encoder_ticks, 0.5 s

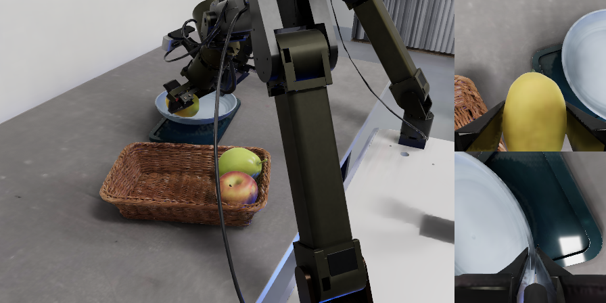R joints -2 124 99 -53 -25 21, 460 -246 49, 15 42 -89, -32 -83 -45, 5. L joints -42 119 100 -39 -22 -31, 427 -1 125, 58 -6 -81, -9 -100 2, 51. Camera -61 705 545, 40 -75 -53, -88 -48 1
2023,3464,3176,1443,1761,2282,5,1572,3402,3188,1603,1803,1693,51

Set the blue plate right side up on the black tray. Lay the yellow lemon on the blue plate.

2021,3484,3163,1469,1761,2280,0,1575,3416,3200,1635,1835,1743,11
